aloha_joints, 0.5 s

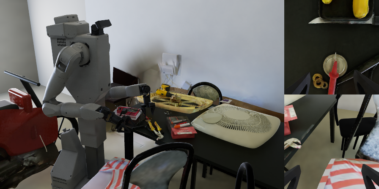R joints 31 -3 -2 126 -5 -27 -1, 438 -248 138, 92 -1 -39, -2 -100 -2, 89. L joints -11 3 -2 -115 -78 48 92, 427 165 56, 20 -21 -96, -74 -67 -1, 61. Camera 978 -1608 907, -31 89 -34, 95 33 0
[-0.188, 0.046, -0.032, -2.009, -1.370, 0.830, 1.606, 0.68, 0.548, -0.061, -0.036, 2.192, -0.091, -0.468, -0.010, 0.99]

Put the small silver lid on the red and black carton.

[-0.202, -0.020, -0.002, -1.974, -1.380, 0.775, 1.573, 0.69, 0.543, -0.060, -0.033, 2.191, -0.090, -0.473, -0.012, 0.99]
